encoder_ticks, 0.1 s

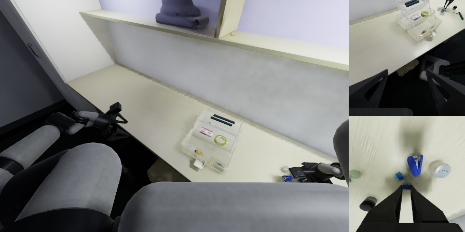R joints -18 78 -51 -68 -14 -18 -36, 289 -544 25, 0 0 -100, 100 -5 0, 19. L joints 16 75 16 -114 32 10 -67, 462 292 200, 22 -71 -67, -94 -33 4, 90. Torso joints 668. Base. Camera 62 58 682, 71 1 -71, 1 -100 0
1846,2934,1462,1271,1889,1843,1644,19,2233,2899,2226,750,2408,2156,1286,90,668,0,0,2048

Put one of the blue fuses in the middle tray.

1815,2979,1442,1227,1909,1850,1644,8,2233,2899,2226,750,2408,2156,1286,90,668,0,0,2048
